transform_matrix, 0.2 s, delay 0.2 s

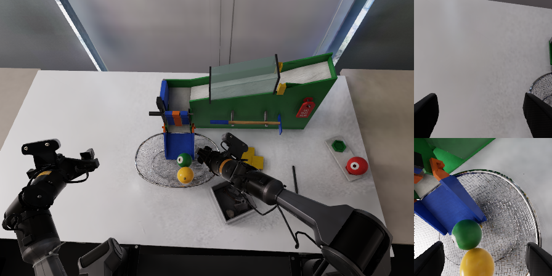R 306 25 133, 50 40 -77, -26 -78 -57, 75. L 243 391 266, 75 17 -64, 22 -97 0, 81. Camera 3 0 875, 46 5 -89, 6 -100 -2
right matrix: 0.828 -0.261 0.496 0.306 -0.484 -0.779 0.399 0.025 0.282 -0.571 -0.771 0.133; gripper: 0.075
left matrix: 0.627 0.224 0.746 0.243 0.143 -0.974 0.173 0.391 0.766 -0.002 -0.643 0.266; gripper: 0.081

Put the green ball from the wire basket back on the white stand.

right matrix: 0.855 -0.161 0.493 0.306 -0.338 -0.895 0.293 0.075 0.393 -0.417 -0.819 0.122
left matrix: 0.628 0.224 0.746 0.243 0.142 -0.975 0.173 0.391 0.765 -0.002 -0.644 0.266
